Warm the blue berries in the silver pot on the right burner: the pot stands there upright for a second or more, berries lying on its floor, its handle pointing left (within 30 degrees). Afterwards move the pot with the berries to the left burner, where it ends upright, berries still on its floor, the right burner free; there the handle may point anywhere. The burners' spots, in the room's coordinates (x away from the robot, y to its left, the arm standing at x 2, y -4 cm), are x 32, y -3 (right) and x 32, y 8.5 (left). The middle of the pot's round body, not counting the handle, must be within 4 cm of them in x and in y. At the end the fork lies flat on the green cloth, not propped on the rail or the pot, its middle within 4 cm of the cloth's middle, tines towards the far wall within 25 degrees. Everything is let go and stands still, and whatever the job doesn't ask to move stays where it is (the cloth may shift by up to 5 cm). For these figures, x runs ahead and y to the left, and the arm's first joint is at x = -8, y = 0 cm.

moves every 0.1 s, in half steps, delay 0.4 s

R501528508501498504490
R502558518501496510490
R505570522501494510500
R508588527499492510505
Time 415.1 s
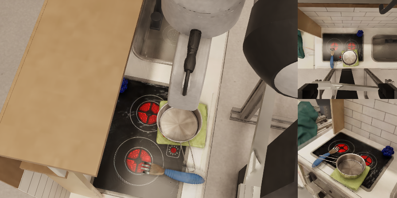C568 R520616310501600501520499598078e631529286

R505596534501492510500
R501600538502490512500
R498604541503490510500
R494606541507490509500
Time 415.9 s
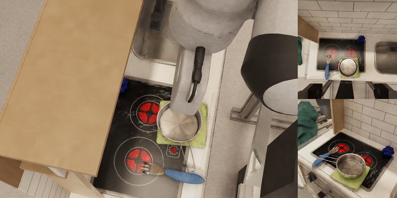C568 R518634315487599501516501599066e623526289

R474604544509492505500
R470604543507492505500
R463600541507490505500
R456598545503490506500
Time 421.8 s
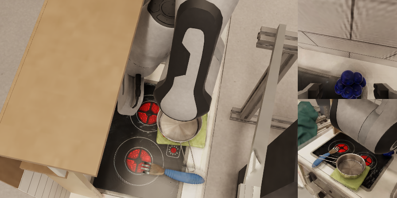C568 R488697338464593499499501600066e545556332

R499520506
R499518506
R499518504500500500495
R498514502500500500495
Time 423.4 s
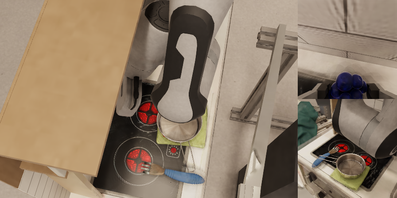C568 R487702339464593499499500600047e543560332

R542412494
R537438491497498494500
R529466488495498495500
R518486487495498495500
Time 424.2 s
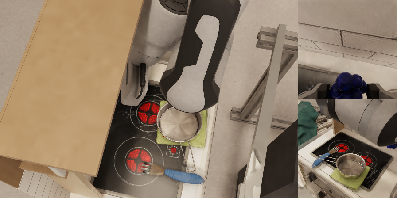C568 R490688340463593502500498600047e551549329

R504492499
R502494500
R500496500
hold
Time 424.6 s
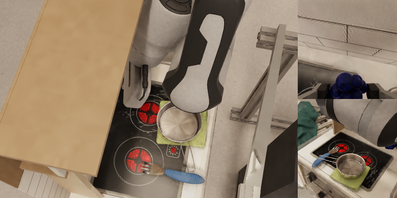C568 R492689339465594500499500600047e552548330

hold
hold
hold
R521502479499500496500
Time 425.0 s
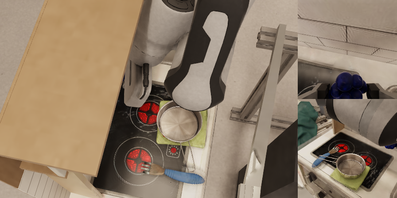C568 R492688339465594499500500600047e553547330

R545504459501500492500
R548502455501500492500
R558498450503500490500
R564494451505502489500
R571494448505504489500
R557494462505504491500
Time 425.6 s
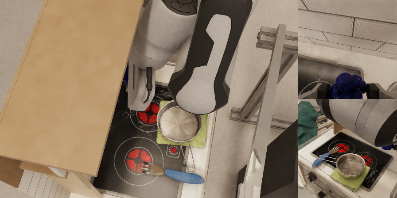C568 R494688337466594498499501600047e553547329

R559494460505504491500
R559494461507504491500
R561496459507504491500
R552494467507504493500
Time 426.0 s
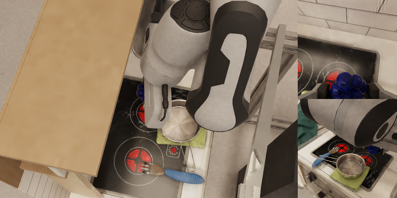C568 R504689326474597496497503600047e552544323

R543500474505504495500
R534506483506504497500
R527512490506504499500
R522514495506504499500
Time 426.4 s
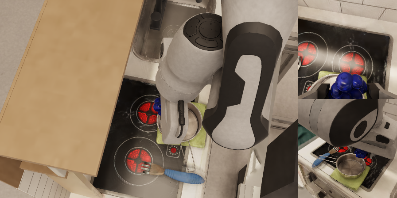C568 R514690318480598496497503600047e552542317

R512512500506504501500
R505518505506504501500
R501524510506504501500
R500524512506504501500
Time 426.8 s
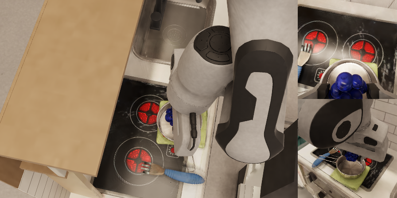C568 R519690313484599496497503600047e552541313

R498528512506504501500
R496530513505504503500
R494532513505504503500
R492532515505504503500
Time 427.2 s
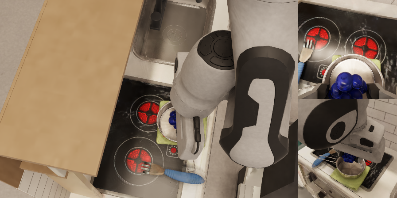C568 R521691312484599497498503600047e551541312

R490530516506504501500
R488526518506504501500
R488522518506502503500
R488520516506502503500
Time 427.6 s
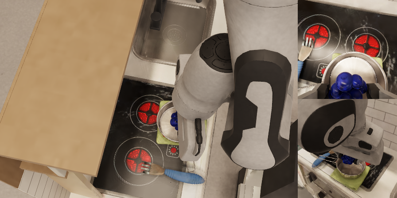C568 R522692312484599497498503600047e549542313

R488520516506502503514
R490520516506502501508
R492518513
R493514511504500501495
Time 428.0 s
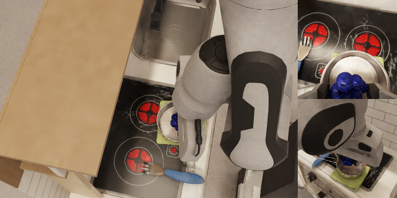C568 R522693312484599497498503600047e548544313

R497508506502498502506
R499502504
hold
R500494502
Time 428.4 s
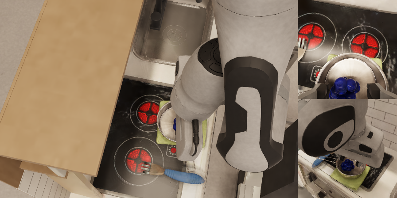C568 R521695313484599499500501600050e545546313

R502494502
R502494500
R502494500
R502494500
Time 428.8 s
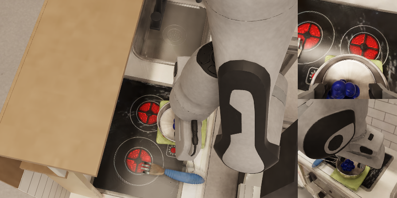C568 R520696314483599499499500600053e544547313

R502494500
R502494500
R502494500
R502494500
R502494500
R502494498
R502496498
R503498495
R503498495
R501500496
hold
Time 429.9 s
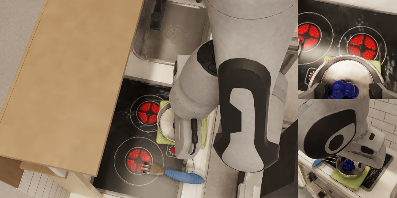C568 R520696314483598500499500600053e544547313

hold
hold
hold
hold
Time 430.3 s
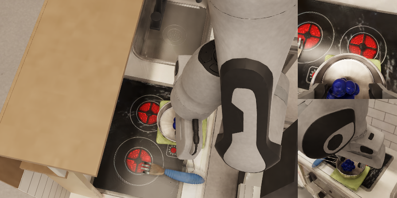C568 R521696314483599500499500600053e545546313

R504474501
R509446505
R516438516496506501476
R522438527493514505476
R525452535487522510489
R525472537483526510510
R523488531483526510500
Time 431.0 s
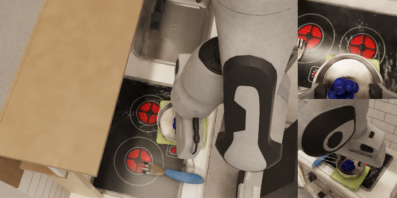C568 R521693314483599499500501600047e547544314

R515498522483524508500
R506500513485520508500
R501502506487516508500
R499504504489514508500
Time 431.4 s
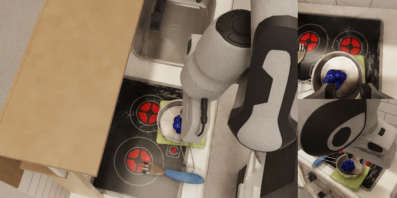C568 R524686320479598497509505599029e559538319

R498506502489514508500
R498508502487514510500
R498508498487512508500
R497510494489510508500
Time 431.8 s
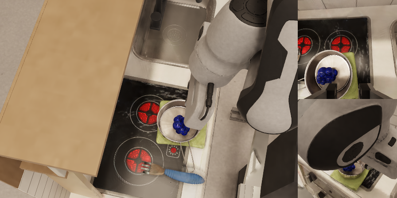C568 R527685325476597494517511598028e564538326

R495512491491506505500
R492512485493504505500
R490512483493504505500
R490510483493504505500
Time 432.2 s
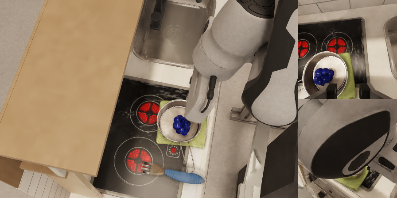C568 R528684327473596493522513597028e567538329

R492512487494502503500
R495510495
R494506501
R495504507
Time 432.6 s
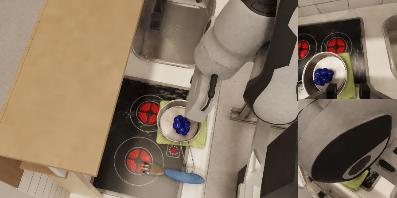C568 R528685327472596492523515596028e568539331

R495500509
R499500506
R501500504
hold
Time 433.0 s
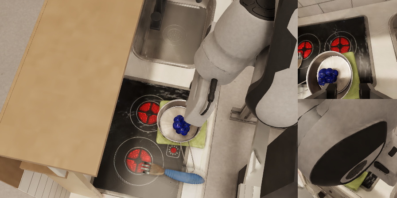C568 R527686325471595489524518595028e566540333

hold
hold
hold
hold
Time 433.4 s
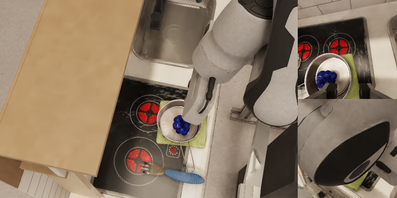C568 R526686326470595490524518595028e566541333

hold
hold
hold
R496506503500490502500
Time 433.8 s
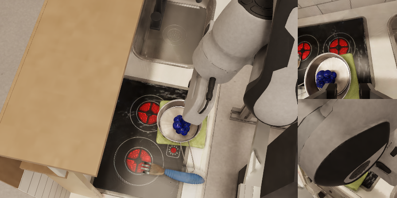C568 R527686326471595490524518595028e566541333

R492514501501480504500
R492522503500482502500
R493532505500488500500
R492540503500492500500
R490546501500494500500
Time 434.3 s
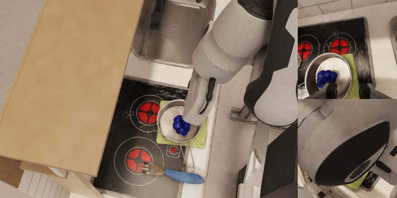C568 R526686325470595489522518596028e566541333

R488544502
R490540501
R492534503
R495528507
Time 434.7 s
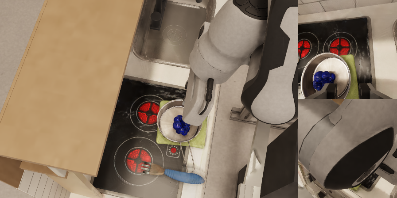C568 R525689326471595488517518597028e564544335

R495524507
R495520507
R495518507
R495518507
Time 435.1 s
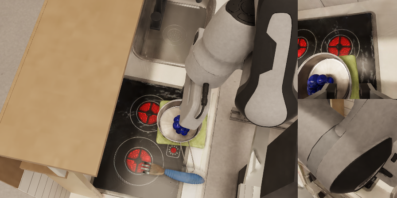C568 R524694325471595486516519597028e559548338

R497518506
R497516506
R499514506
R499512506
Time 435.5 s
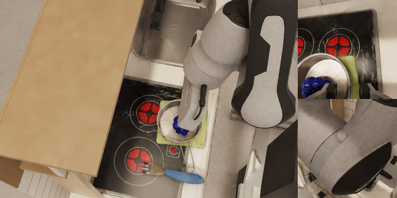C568 R523696325471595486516519597028e557551339

R499510506
R501508506
R501508506504500501472
R501506504502500502472
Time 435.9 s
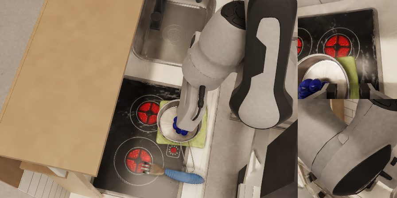C568 R523697325471595486516519597028e556552339

R500506500500500502487
R500504500500500500495
R500504500500500500495
R500504498500500498495
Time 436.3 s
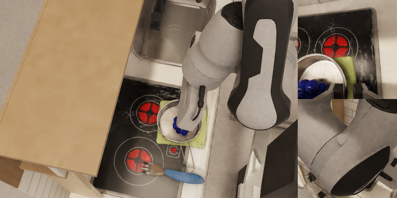C568 R523698326471595487515518597009e556553340

R500492498
R502480498
R502460498
R502442498
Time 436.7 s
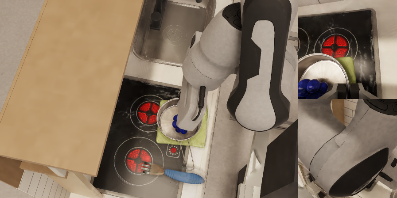C568 R523698326470595488515517597006e555553340

R504444499
R508448501
R512458498
R513468494
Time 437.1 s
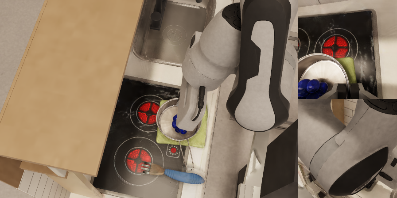C568 R522697326470595488515517597006e556553339

R511472492
R511476492
R507476495
R504478499
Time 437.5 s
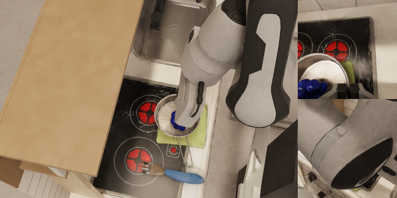C568 R521694327470595489515516598006e559549338

R500484502
R498492502
hold
R498504498
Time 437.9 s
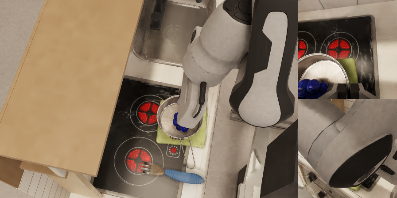C568 R523692326471595487515518597006e561547337

R498506498
R498506498
R498506498
R498506498
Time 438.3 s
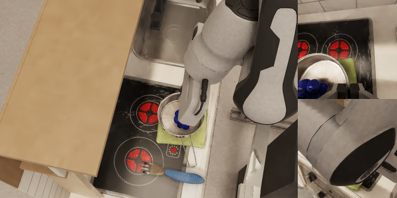C568 R523690326471595488515517597006e562545336

R498506498
R498506498
R498506498
R498506500
R498504500
R496504501
R494502503
R494502503
R494500503
hold
